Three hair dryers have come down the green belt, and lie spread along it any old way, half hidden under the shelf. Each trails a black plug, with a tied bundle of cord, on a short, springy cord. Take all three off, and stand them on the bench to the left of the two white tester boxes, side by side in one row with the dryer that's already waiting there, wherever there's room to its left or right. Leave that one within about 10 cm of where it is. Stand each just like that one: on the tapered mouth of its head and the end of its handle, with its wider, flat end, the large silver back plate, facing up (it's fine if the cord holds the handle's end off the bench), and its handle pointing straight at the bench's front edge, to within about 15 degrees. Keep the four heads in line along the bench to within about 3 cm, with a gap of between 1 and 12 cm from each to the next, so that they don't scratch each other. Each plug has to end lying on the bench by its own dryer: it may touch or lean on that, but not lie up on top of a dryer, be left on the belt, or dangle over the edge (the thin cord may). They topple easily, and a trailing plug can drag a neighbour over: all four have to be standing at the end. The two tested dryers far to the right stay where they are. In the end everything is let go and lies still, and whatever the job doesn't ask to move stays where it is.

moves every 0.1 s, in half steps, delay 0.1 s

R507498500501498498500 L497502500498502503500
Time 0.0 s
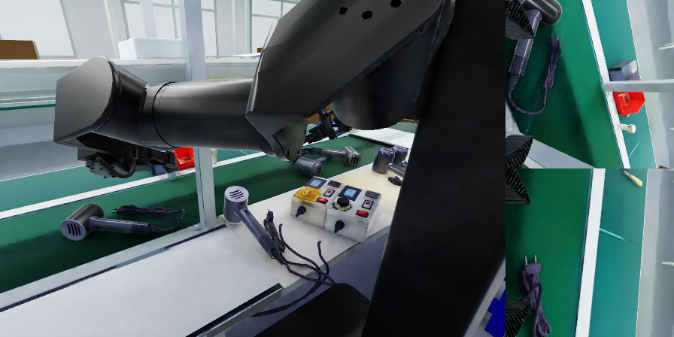C524 R550592522448561560575499566106e630522418 L436562386483559579598501520106e524502307

R513498499502498497500 L496506502496504505500
R530496499506494492494 L490514503492510511500
R542494500508492486494e564482524 L485520504488516516500e458480480
R556490501510490483492e579476530 L480522508486520519494e446478479
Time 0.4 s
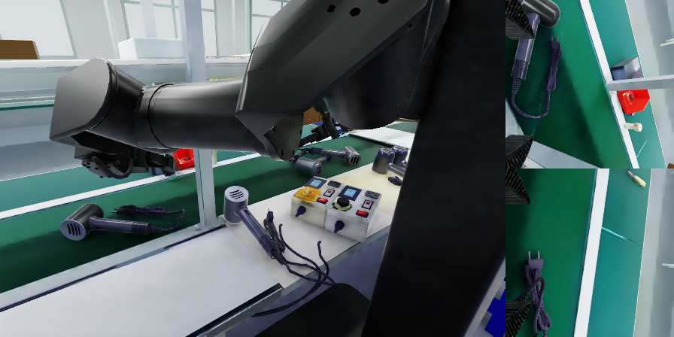C524 R555591522449561560573493568103e635521419 L434564387483562577599510514106e520501306

R563490498511484478494 L482530504480524520494
R567494496509484477493 L481532506479524522493
R568494497509486477495 L479528509482524524495
R569494500509486477494 L479528509482524524495
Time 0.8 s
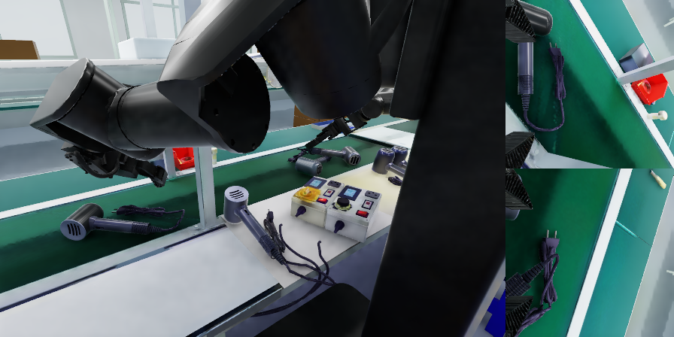C524 R568589522452564560563477574095e649515423 L429569388485569571596527495099e510498303

R572496503508484476495 L477528508481524523500
R571498507506484475494 L476526510482524524500
R571498507505484472495 L476526510482524524500
R570500509504482471494 L477528508482524522495
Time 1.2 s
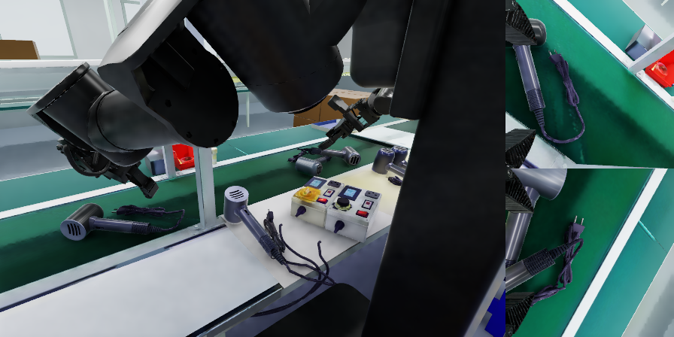C524 R582589523458570558549464579089e659509427 L424575389483575564588541474096e502497304

R569502510504480471495 L476524510484526523500
R569504513502480470494 L476526510482526524494
R569506510501482468495 L477526508482524524500
R565508512499482467494 L477524508484526523500
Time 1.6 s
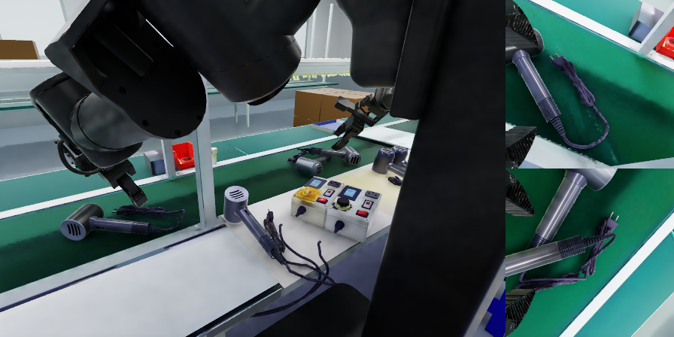C524 R596589525466577554529454584083e667501434 L419580390481580557573551454090e493495306

R562512510498480469495 L475524507484526523500
R552512513498482472494 L474524509482524524500
R545512513496486475495 L477524508482524524500
R530508509497492483494 L477524508484526523494
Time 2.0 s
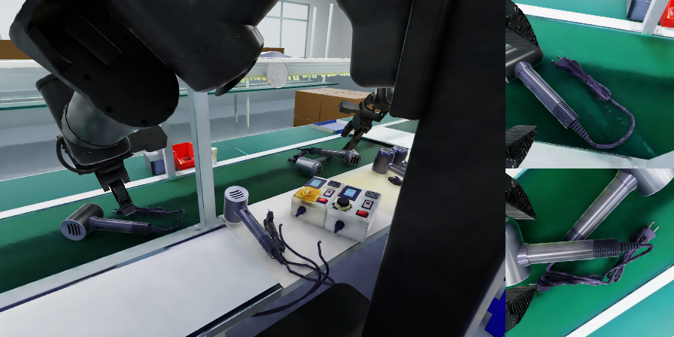C524 R606592527476584548509453588077e670495442 L414585392476583551554555436089e485493309

R520504510501494488495 L475524507484526523494
R510504503499496494500 L474524509484526523492
R504502501 L476522510484526523495
L474522509482526524495
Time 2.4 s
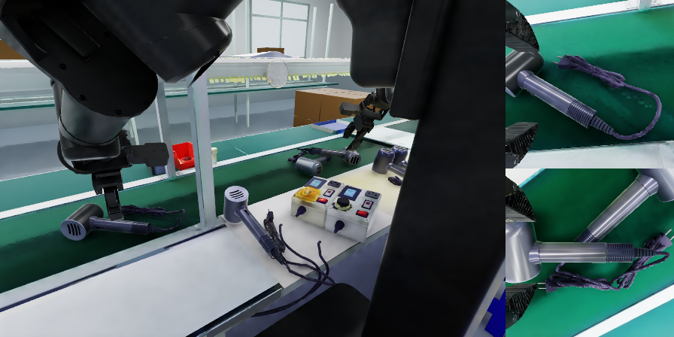C524 R609592528479585547504452588073e671493444 L408589393471584546531553421082e479492312

L475522507484526523500
L486512505491514513500
L486510505492512511500
L484512506489516515500
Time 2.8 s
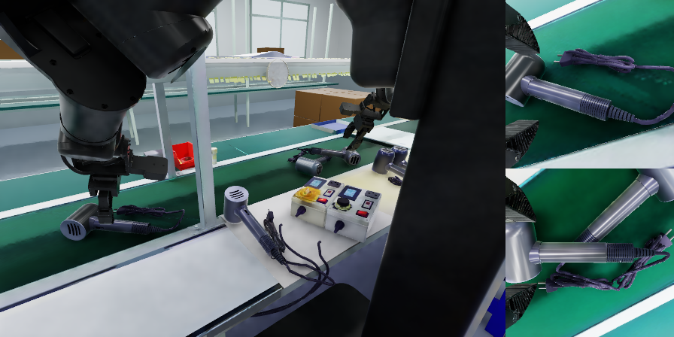C524 R609592528479585547504452588073e671493445 L405593394466584542514549414079e475491316

L482512504491516513500
L490506503494510508500
L492506501495508506500
L490506503494508508500
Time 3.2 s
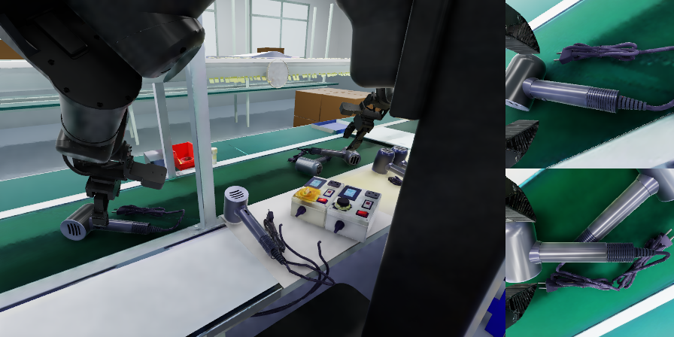C524 R609592528479585547504452588073e671493445 L402594394464584541503545411079e473491318

L489506505494510508500
L489506505494510508500
L492502501496506505500
L494502501498504503493
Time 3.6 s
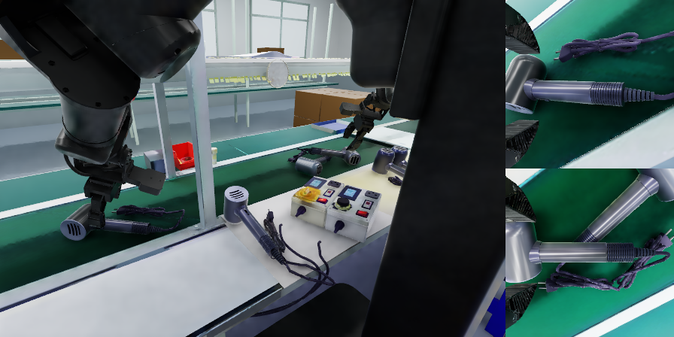C524 R609592528479585547504452588073e671493445 L401595395462583540495542409079e472492320

L494504501496506505493
L496504502498504503495
hold
hold
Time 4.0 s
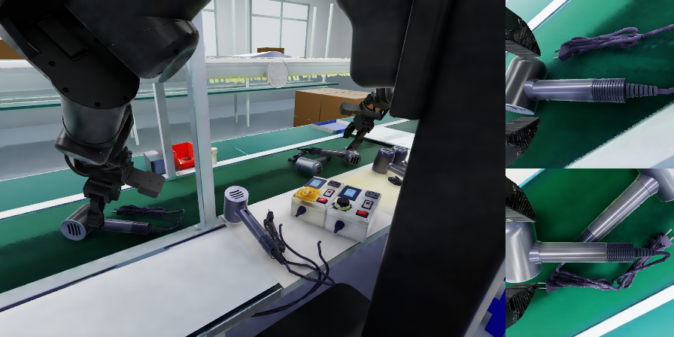C524 R609592528479585547504452588073e670493445 L400596395461583540493540409073e471492320

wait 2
R496508505 L496508502498500503500
R494516508 L491516506495498504500
R487532518503502500490 L485534514492494504490
R481546523503502500490 L476544520491494506490
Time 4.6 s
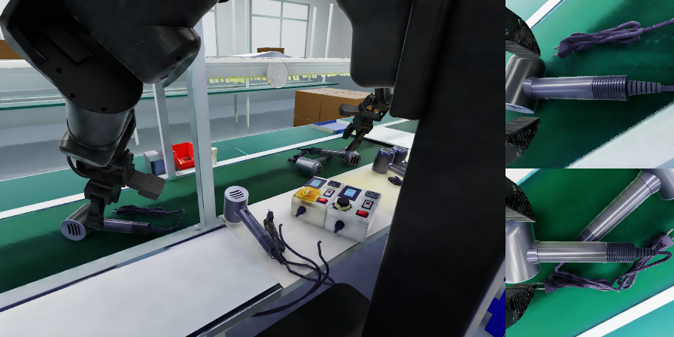C524 R608595530479585548504452588071e668496446 L398600395459584536493536407071e471495325

R477554528502500501486 L474552526491494506486
R478554534502500501491 L470552525494494505491
R483546530503500500488 L475544524498496503488
R485538524502500501491 L478536516499498502491
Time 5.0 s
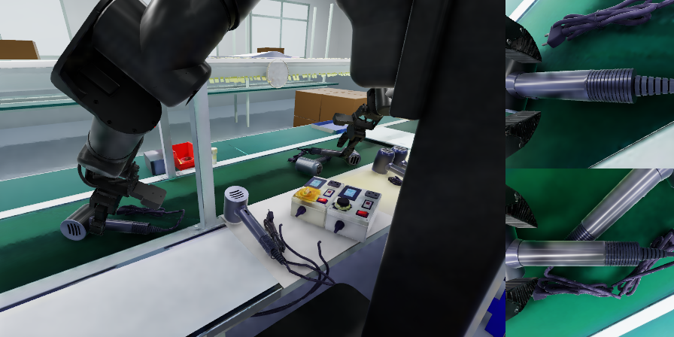C524 R604606535479585549504451587057e660502448 L393610399455584531495532405057e471502336

R491524516500500500491 L485524511498500499491
R497514510501502498494 L491514506498500499495
R496506505500500500460 L495504504500500500460
R497504500500500500460 L500504503500500500460
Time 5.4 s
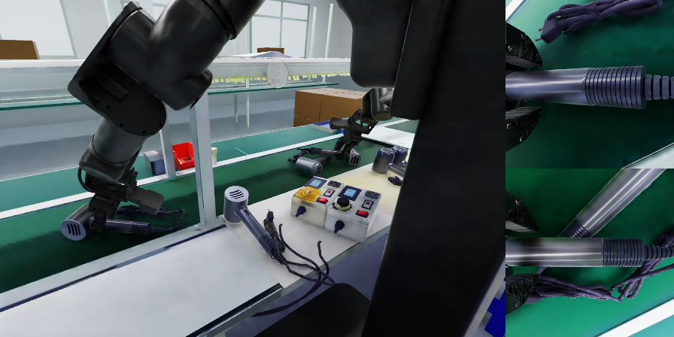C524 R603610538479585549504451587041e656505450 L391613401455584530495531405041e471504342

R500500500500500500460 L502502501500500500460
R500500500500500500468 L503502500500500500467
R500500500500500500468 L503502500500500500467
R500500500500500500468 L503502500500500500467
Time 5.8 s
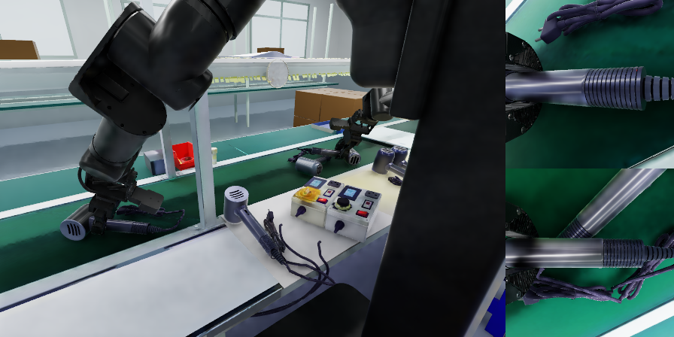C524 R603610538479585549504451587033e656505450 L391613401455584530495531405034e471504342

R497496500 L503496500
R496492499 L503490500
R491484499503502502490 L501474496497500500490
R486478499 L499458492495502504490
R481470499505502506490 L499444487490506507490
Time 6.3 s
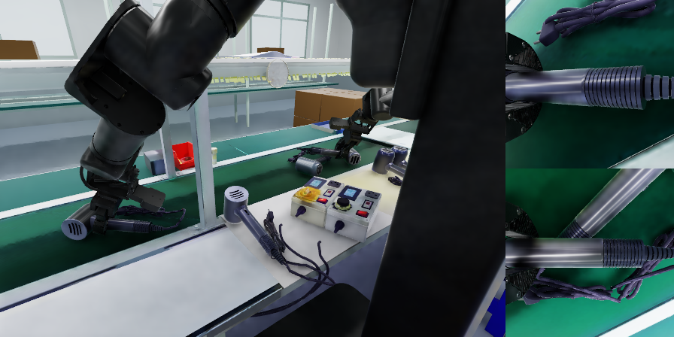C524 R602608537479585549505451587033e657504449 L392610400455585528494529404034e470502338

R475462497506502509490 L502442480486508509490
R474456496509502511490 L507446473480512510490
R466452495511502513490 L512454467475514511490
R463446493512504514490 L515466462469516515490
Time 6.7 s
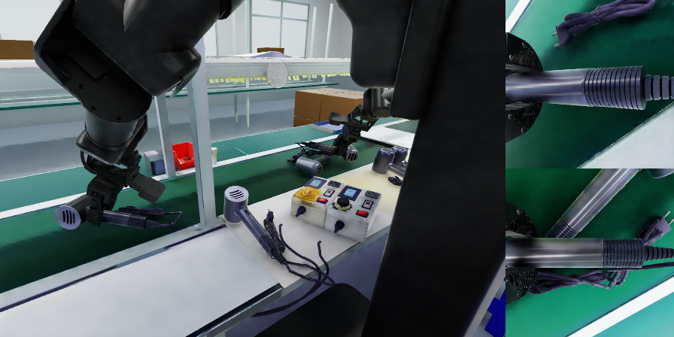C524 R598601535475581553510447584033e660504445 L394600394451585518486513402034e469496329

R458442490514506518490 L516476460468518517490
R453440486515506521490 L521488461468518514490
R454442484516506522490 L520494458468518514490
R452442488518506523490 L520494458468518514490
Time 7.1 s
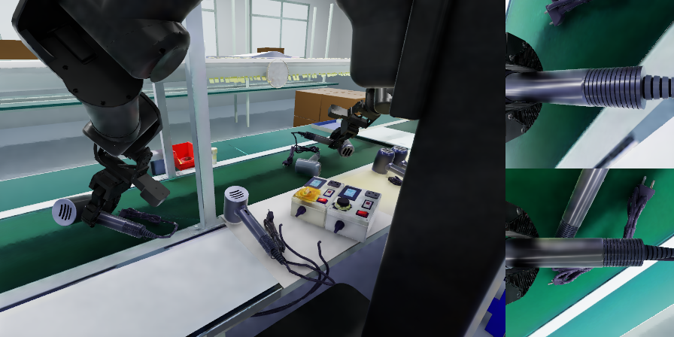C524 R590591533468571563521441578033e662505438 L398597385443582505474488404034e468491324

R449444485520506524490 L521494454466518513490
R449442488520508524490 L520490455466520513490
R449442488519508526490 L518488454466520513490
R451444492520506524490 L518486454467520511490
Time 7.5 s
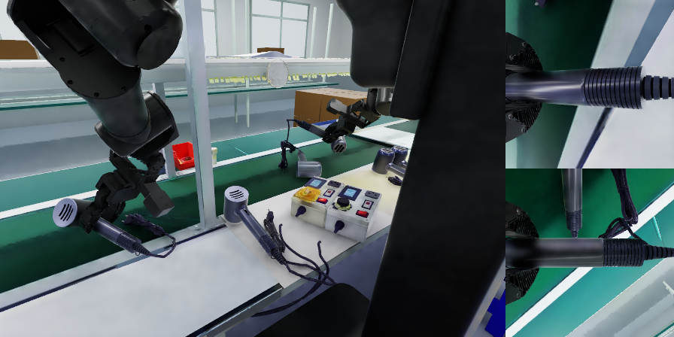C524 R580581529461557572535436569033e661507430 L402595376436577494464463414034e467488322

R456448493518506523490 L518484451466520510490
R462454495516506519490 L517478448466520510490
R465458497513504517490 L521476451466520510490
R470464498512504514490 L518472451467522508490
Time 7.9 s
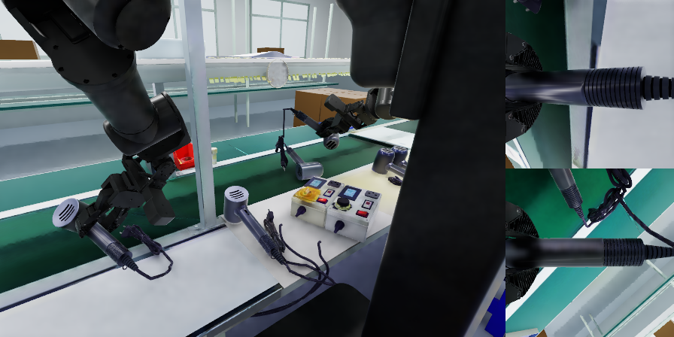C524 R574574528458545579545435561033e658510425 L406592365429569485457441432034e465483321

R473466500511504513490 L518470451465522507490
R480476500507502510490 L516466447464522509490
R485480504505500506490 L518468451467522508490
R492484504 L518466451467522508490
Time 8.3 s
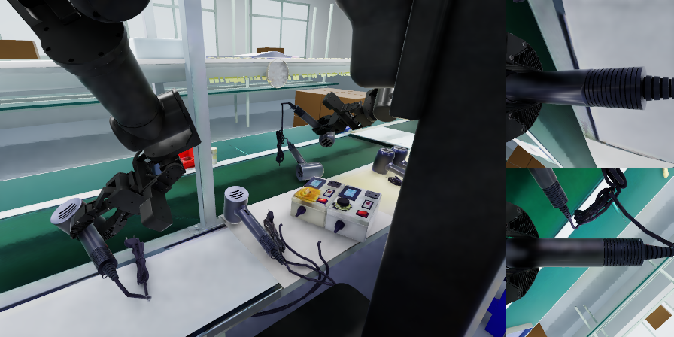C524 R570571527457540581550435558033e657511423 L410586355423561480451425455034e463479319

R494484505 L518466451467520511490
R494484505 L518472461472520515490
R495486506 L518478468476518517490
R495486506 L518496486485514521490
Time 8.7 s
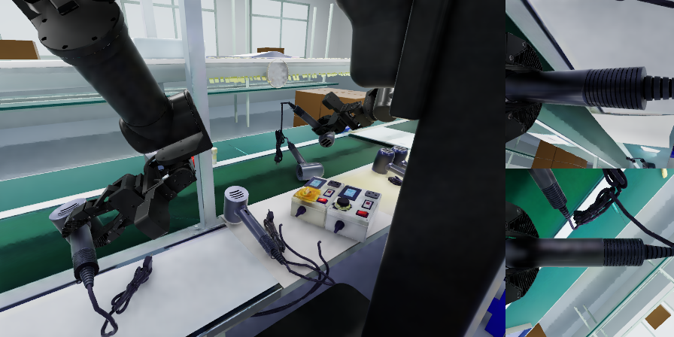C524 R570571527457540581550435558033e657511423 L414580347415549480455413479034e464478318

R495486506 L517510497495510524490
R495486506 L516532509502506524490
R496490505 L510542520507504525490
R499494502 L512546518507500517490
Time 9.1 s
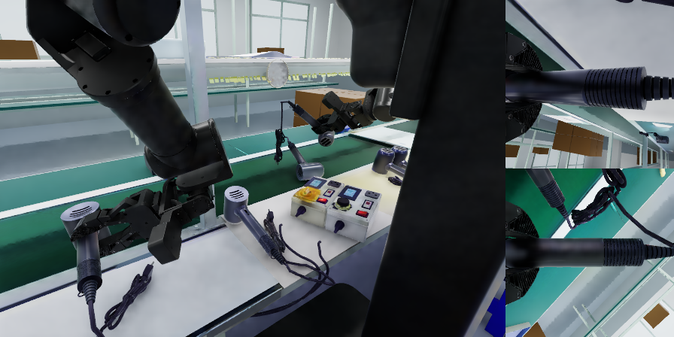C524 R570570527457538582550435557033e657511423 L417585349407534486469407481034e471488318

L508538513506500512490
L502528511506500509490
L500518507503500507490
L498514506
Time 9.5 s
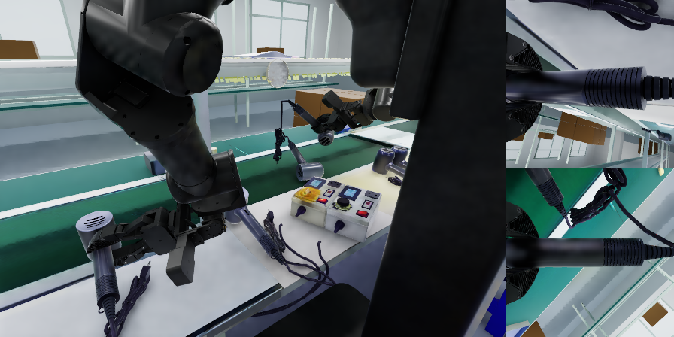C524 R569569527457538582550435557033e657511423 L420593350405529487474406478034e478498321

L497514508502500504490
L498512506
L498508506502500504490
L496506505e516516504
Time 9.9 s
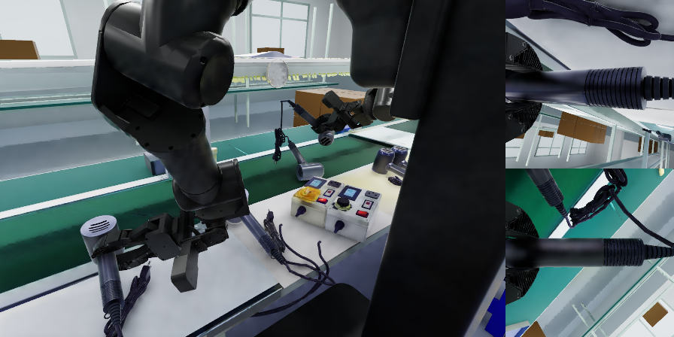C524 R569569527457538582550435557033e657511423 L420596351405528487475406477034e480502322

L496504505502500504490e516514502
L496504499
L496506499
L498504503500500503490
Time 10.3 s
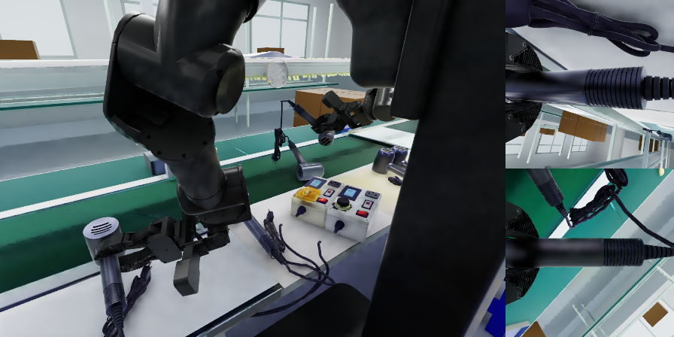C524 R569569527457538582550435557033e657511423 L421598351405527487476406477034e483504323

L496500505
L495498504
L494496501
L496496502
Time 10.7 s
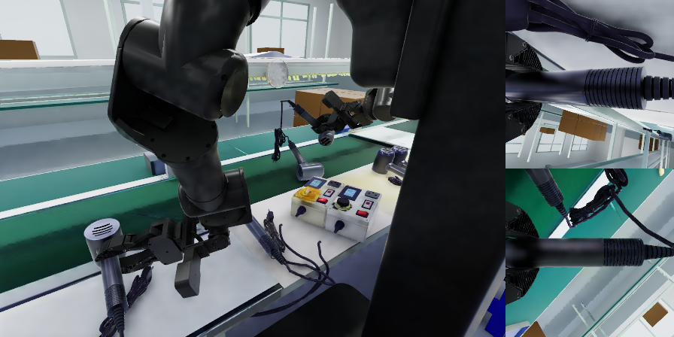C524 R569569527457538582550435557033e657511423 L421598352404527487477406477034e483504323

L496496502
L496496502
L496496502
L496496502
L496498502
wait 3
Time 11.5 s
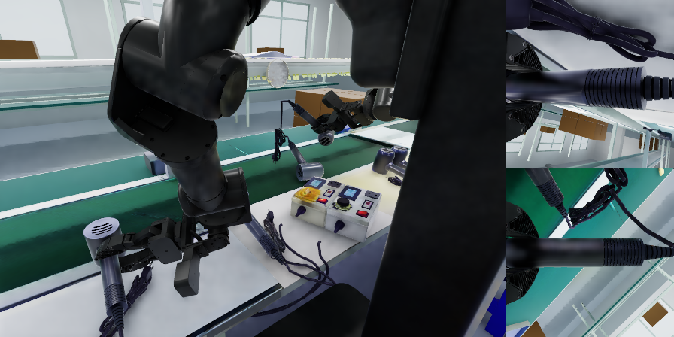C524 R569569527457538582550435557033e657511423 L420598352404526487477406476034e483505324

hold
R502504501
R502506501501500498490 L499502502
R505514504501500496490 L499508504
R505520504500498493490 L503512507
R506530502501496491490 L504512508
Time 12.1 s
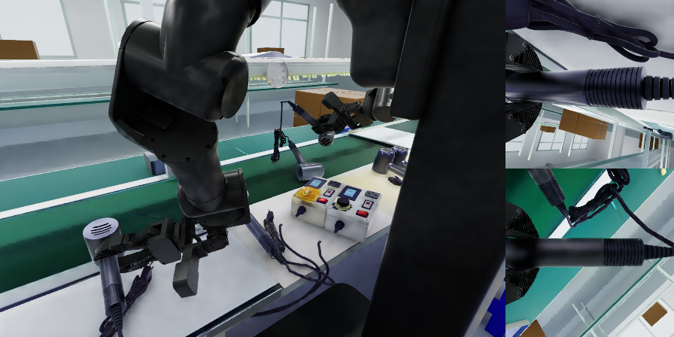C524 R570571528457538582549433556033e656511423 L420599353404526487478405476034e484505324

R508534503501496488490 L503514507
R509538501502496487490 L504512505
R509536501502494487490 L506512502
R511538498502494487490 L506510499500500500517
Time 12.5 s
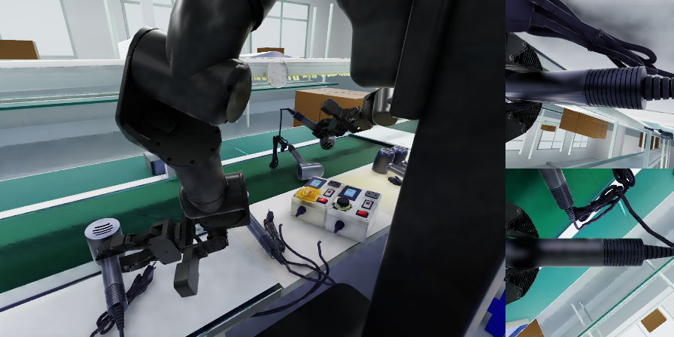C524 R572577528458540581542429556033e656511425 L420600354404525487478405476034e484507326

R511538498503494485490 L507508497498500499517
R512538494502494484490 L504504498498500499515
R513538492502492484490 L504504498500500497507
R515536489503492482490 L504504498
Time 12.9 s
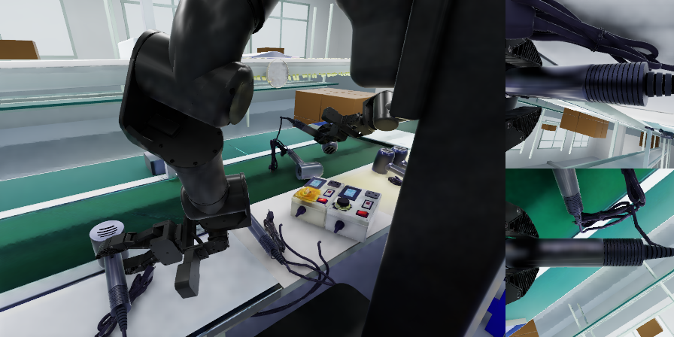C524 R574583528458542581532424556033e656511428 L420600354404525487479405476049e485507326

R518536486503492482490 L504504498
R520530480503492482490 L511502498
R522528476503494482490 L517498500
R522524469503494485490 L532492503501500496500
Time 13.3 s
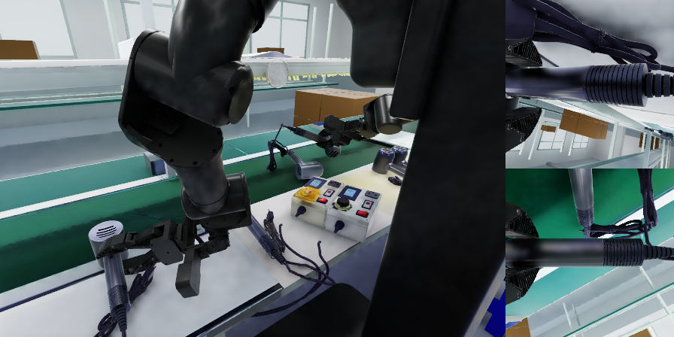C524 R577587525458543580520419554033e657510428 L421600354404525487478405476050e485507325

R519520467502492487490 L544488507500500493500
R518514471501494488490 L555480510498500489500
R516510474501496491490 L561476514498500486500
R511508481500496493490 L560472519500502480500
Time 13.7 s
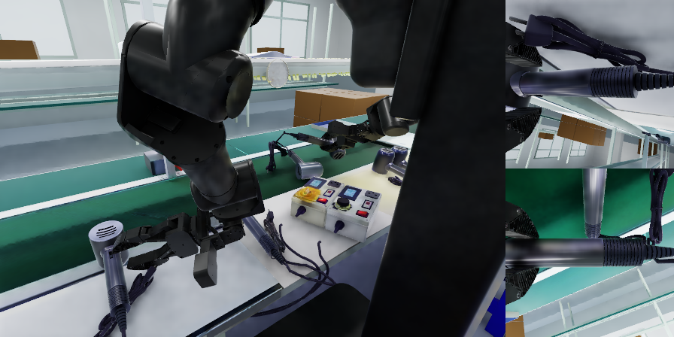C524 R579588520458543580513416553033e660508428 L432597356406532486471407478050e484504321

R511510485 L562470520500502476500e496472468
R506508492 L556464521500502473500e493470468
R505508494 L558464522499500470500
R506508495 L551460525499500467500
